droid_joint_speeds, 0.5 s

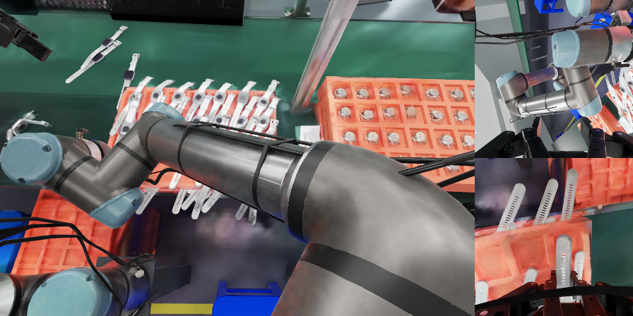R joints 148 -62 93 -140 -106 67, 329 326 109, 40 10 -91, 16 97 18, 21. L joints 97 -81 71 -18 -137 90, 342 289 467, -50 -80 -33, 48 6 -88, 59. Camera 75 -5 710, 39 1 -92, 1 -100 -1

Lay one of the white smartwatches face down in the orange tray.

[-0.01, 0.00, -0.05, 0.25, 0.00, -0.01, 1.00, 0.00, 0.00, 0.00, 0.00, 0.00, 0.00, 0.33]
